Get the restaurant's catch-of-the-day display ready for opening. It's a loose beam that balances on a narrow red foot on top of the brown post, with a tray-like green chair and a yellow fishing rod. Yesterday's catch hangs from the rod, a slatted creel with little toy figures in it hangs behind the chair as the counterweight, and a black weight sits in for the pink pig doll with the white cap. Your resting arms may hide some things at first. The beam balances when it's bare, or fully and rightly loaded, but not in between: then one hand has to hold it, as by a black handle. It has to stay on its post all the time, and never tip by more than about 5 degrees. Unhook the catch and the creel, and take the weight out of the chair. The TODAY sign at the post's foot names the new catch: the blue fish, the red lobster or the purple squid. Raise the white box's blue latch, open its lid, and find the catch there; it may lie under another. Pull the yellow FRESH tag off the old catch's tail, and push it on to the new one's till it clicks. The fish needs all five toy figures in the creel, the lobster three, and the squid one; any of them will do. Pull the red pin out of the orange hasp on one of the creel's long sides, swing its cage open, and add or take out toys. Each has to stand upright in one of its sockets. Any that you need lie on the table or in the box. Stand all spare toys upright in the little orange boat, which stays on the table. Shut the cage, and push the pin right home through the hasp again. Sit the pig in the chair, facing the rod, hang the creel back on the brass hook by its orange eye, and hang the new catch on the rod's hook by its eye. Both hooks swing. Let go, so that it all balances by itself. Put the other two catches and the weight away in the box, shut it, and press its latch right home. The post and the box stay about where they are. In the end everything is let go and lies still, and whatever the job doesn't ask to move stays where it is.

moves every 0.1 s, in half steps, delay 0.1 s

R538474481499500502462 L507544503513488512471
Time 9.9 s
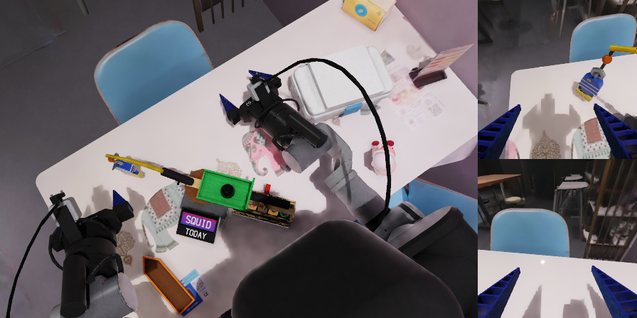C576 R498728360438527573576500565104e582692255 L417702278468561572591500541104e466694181

R575448459500502506462 L513590505525474523472
R595440452500502504476 L541606510527504513483e560484393
R595442452500502504494 L549584524530534510500e453472386
R600448454501504503500 L530554516524548510500
R602456455501506498500 L522530515521554506500
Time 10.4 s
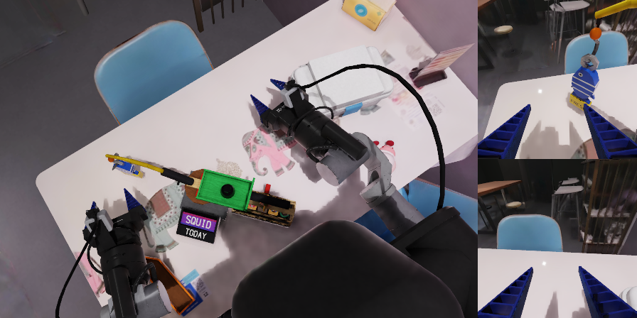C576 R517716350438525574577503564067e599688244 L423717283467536587594501535075e471689164

R605468454501512496500 L505510519519558506500
R607482452502516494500 L505512519516556504500
R566494470501510496500 L494508509507534505500
R566498468497510501500e526462450 L494510510504532501500
R544496477499508504500 L497500512505528498500
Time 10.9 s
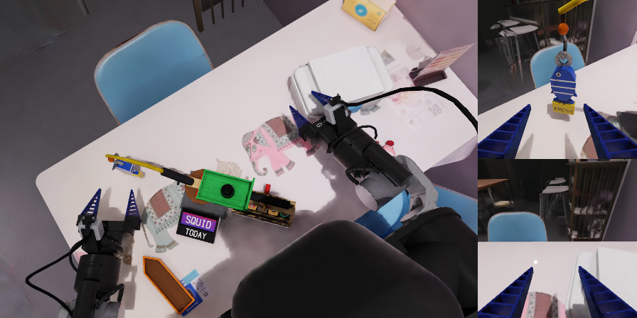C576 R540710340446526580583501556067e612677227 L426719288508521598600500492075e426666163

R565502468496512500500 L479498515506540502500
R590506463485518500500 L494502510503530499500
R614520457472520500500 L481504505498508506500
R608538478463520490500
R603560496455520478500
